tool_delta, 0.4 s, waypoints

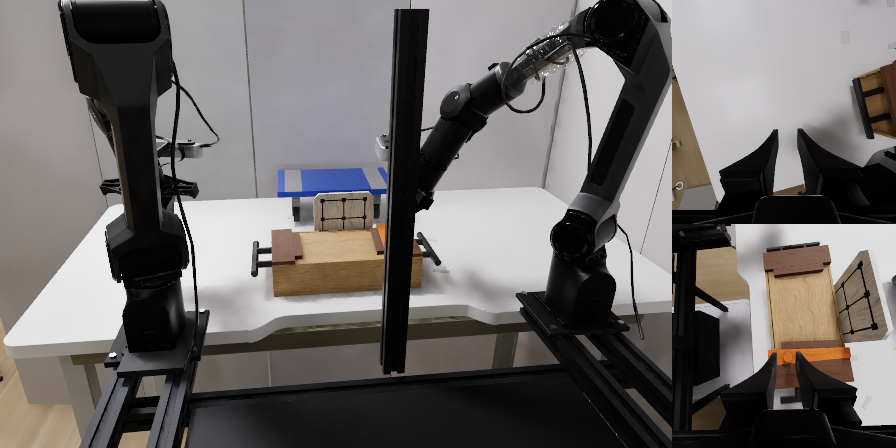R 101 348 811, -49 87 -4, -5 2 100, 23. L -308 347 812, 6 94 33, 99 -1 -14, 23. Camera 475, 0 40 92, 100 0 0

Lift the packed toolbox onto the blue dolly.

R474513496474501548501 L501549513505505491501
